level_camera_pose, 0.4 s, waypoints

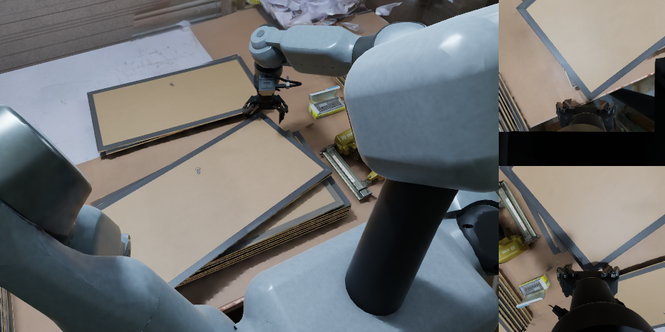R 49 846 859, 2 99 13, -100 2 -3, 89. L -229 841 259, 3 100 0, 100 -3 2, 89. Camera 911, 0 78 63, 100 0 0
R512711465502599513400502497089 L443710315503600500600497502089

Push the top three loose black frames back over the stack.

R517714460504599515401506487089 L441712316502600500600498495089
